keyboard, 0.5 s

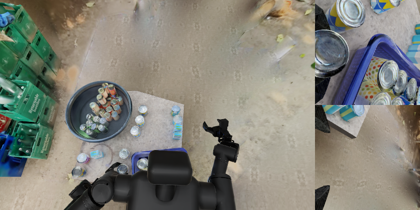R 408 1194 391, -15 60 78, 98 1 18, 95. L -213 1304 52, 58 70 41, 58 0 -81, 72. Camera 1378, 1 92 39, 100 -2 0

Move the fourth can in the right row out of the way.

L> a55 f3 s7 x11
